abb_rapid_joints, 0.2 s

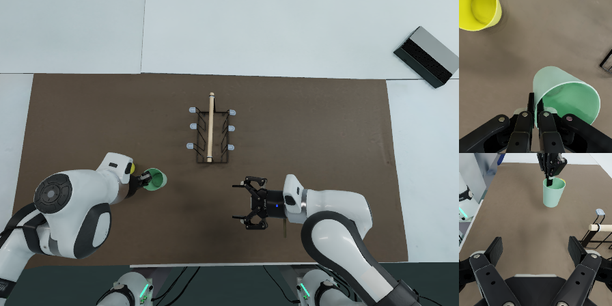R joints 46 -16 -17 -141 76 135 -114, 400 -19 236, 2 87 -49, 100 -1 2, 88. L joints -6 -16 -12 -138 -10 127 -37, 454 285 154, 5 -9 -99, 49 -87 10, 6. Camera 457 13 876, 14 -3 -99, 0 -100 3
T_ROB_R: MoveAbsJ [46.5,-16.1,-17.1,-141.1,75.8,135.2,-114.1], vmax, fine, tool0;
T_ROB_R: g_MoveTo 87.8;
T_ROB_L: MoveAbsJ [-5.9,-16.0,-11.6,-138.3,-9.7,126.9,-36.9], vmax, fine, tool0;
T_ROB_L: g_MoveTo 5.7;

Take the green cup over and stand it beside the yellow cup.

T_ROB_R: MoveAbsJ [45.5,-17.9,-17.5,-142.8,73.5,134.3,-112.4], vmax, fine, tool0;
T_ROB_R: g_MoveTo 87.7;
T_ROB_L: MoveAbsJ [-2.7,-13.3,-11.6,-138.8,-7.7,130.4,-44.7], vmax, fine, tool0;
T_ROB_L: g_MoveTo 0.0;
